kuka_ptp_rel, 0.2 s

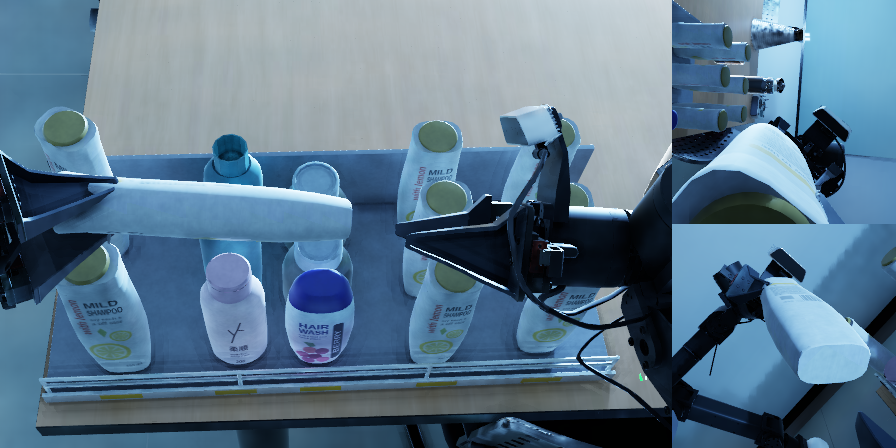R joints 7 82 61 27 -78 57, 320 -86 340, 7 100 0, 60 -4 -80, 85. L joints -1 75 68 -12 62 -68, 342 147 341, 44 -89 -15, 2 -16 99, 51. Camera 5 1 872, 52 -4 -85, -1 -100 4

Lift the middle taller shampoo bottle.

R: PTP_REL {A1 0.00, A2 -0.01, A3 -0.02, A4 -0.01, A5 0.00, A6 -0.15}
R: GRIP(84.7)
L: PTP_REL {A1 -0.98, A2 -0.10, A3 -3.62, A4 8.53, A5 0.54, A6 -5.99}
L: GRIP(10.4)
